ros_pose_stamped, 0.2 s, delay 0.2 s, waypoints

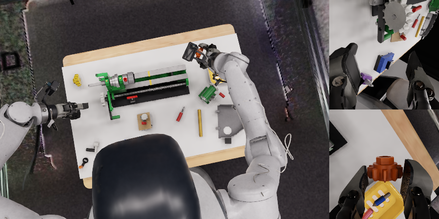R 541 -281 101, 56 29 -78, 75 -58 32, 45. L 403 229 127, 6 -76 -64, 8 -64 77, 59. Camera 155 -49 1361, 14 -3 -99, -20 -98 0
right_pose: {position: {x: 0.5407, y: -0.2814, z: 0.1009}, orientation: {x: 0.822, y: 0.460, z: 0.334, w: 0.010}}
right_gripper: {position: 0.0447}
left_pose: {position: {x: 0.4031, y: 0.2287, z: 0.1275}, orientation: {x: 0.905, y: 0.049, z: 0.009, w: 0.422}}
left_gripper: {position: 0.0590}

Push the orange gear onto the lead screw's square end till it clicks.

right_pose: {position: {x: 0.5070, y: -0.2501, z: 0.1421}, orientation: {x: 0.797, y: 0.487, z: 0.356, w: -0.005}}
right_gripper: {position: 0.0000}
left_pose: {position: {x: 0.3883, y: 0.1836, z: 0.1540}, orientation: {x: 0.905, y: -0.051, z: 0.025, w: 0.421}}
left_gripper: {position: 0.0592}
